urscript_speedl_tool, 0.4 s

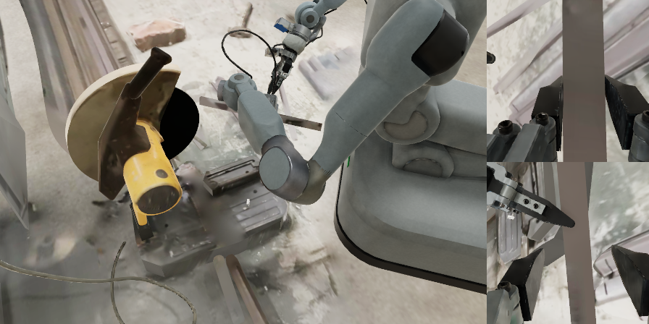R 96 879 1064, -43 61 -67, -23 64 73, 52. L 57 919 999, 22 79 58, -17 61 -77, 29. Camera 1096, 0 76 65, 100 0 0

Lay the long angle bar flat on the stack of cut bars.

speedl(in_tool([-0.001, 0.000, 0.001, 0.00, 0.00, 0.00]), a=5) # right
rq_move(123) # right
speedl(in_tool([0.000, -0.001, -0.001, 0.00, 0.00, 0.00]), a=5) # left
rq_move(255) # left
